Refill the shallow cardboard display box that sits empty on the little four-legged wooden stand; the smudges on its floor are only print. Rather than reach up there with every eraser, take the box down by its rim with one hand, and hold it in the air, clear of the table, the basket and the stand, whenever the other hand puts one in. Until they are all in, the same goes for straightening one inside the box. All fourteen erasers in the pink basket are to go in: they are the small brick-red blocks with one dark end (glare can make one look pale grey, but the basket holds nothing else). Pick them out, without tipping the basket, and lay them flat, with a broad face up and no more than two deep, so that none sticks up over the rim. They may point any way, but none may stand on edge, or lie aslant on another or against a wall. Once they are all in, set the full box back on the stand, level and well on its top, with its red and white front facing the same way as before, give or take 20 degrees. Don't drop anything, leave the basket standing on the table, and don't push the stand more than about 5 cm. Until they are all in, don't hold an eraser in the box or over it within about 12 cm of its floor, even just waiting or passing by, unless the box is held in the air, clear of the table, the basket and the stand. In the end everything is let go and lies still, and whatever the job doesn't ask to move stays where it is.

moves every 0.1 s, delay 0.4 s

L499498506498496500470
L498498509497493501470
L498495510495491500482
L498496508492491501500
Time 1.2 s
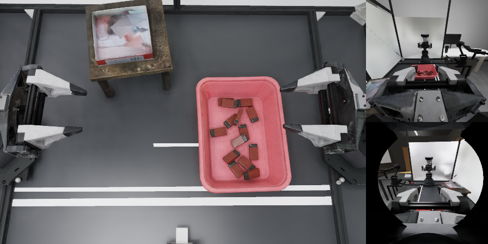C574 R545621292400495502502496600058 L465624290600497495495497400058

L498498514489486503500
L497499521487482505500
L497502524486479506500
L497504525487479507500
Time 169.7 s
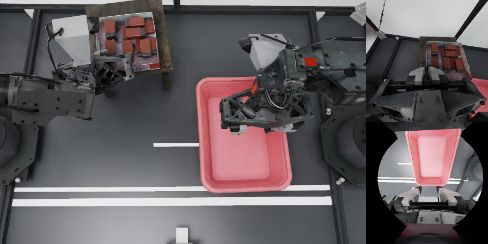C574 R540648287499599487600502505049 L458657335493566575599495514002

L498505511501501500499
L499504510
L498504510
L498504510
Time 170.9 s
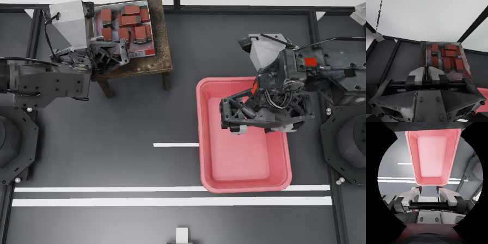C574 R540648287499599487600502505049 L455661344493566575599493515002

L500502502
hold
hold
hold
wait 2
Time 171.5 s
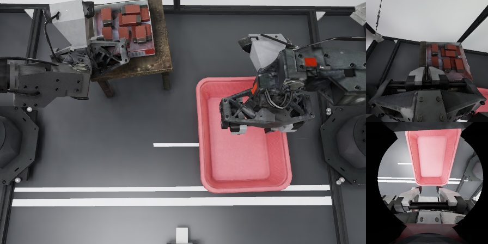C574 R540648287499599487600502505049 L455661345494565576599493514002

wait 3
L501503499501499500499
L501506499
L501507498501499500499
L501506498
L502506498
L503506497
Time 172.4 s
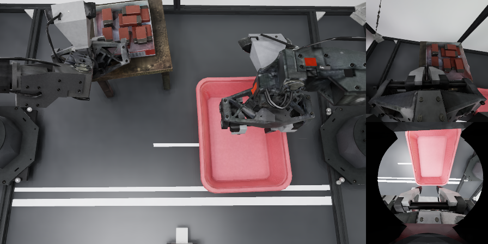C574 R540648287499599487600502505049 L455662345493565576599494514002

L502504497
L502502497
L501500499501500500514
L500500500500500500507
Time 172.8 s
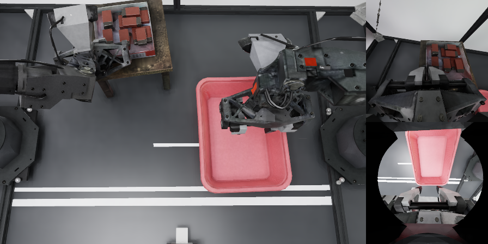C574 R540648287499599487600502505049 L455664345492564576599495515002

hold
hold
L500501498
L500501498
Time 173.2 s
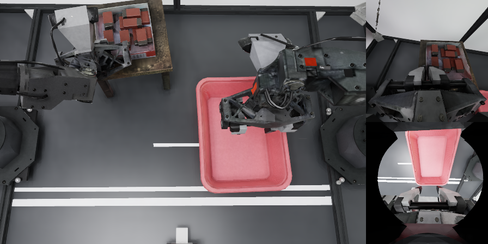C574 R540648287499599487600502505049 L455664345492564577599494515007

hold
hold
hold
hold
hold
